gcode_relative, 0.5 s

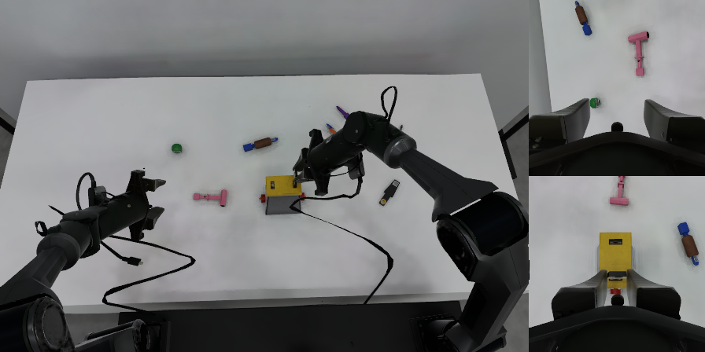R 346 -29 167, -1 49 -87, 100 3 0, 20. L 296 286 170, 55 -32 -78, -79 11 -60, 58. Camera 20 38 954, 38 2 -93, -1 -100 -2

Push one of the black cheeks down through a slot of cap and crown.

T1 G91 G1 X0.5 Y-0.1 Z-10.6 A0.0 B0.0 C0.0 S0.0
T2 G91 G1 X0.0 Y0.0 Z0.0 A0.0 B0.0 C0.0 S58.5
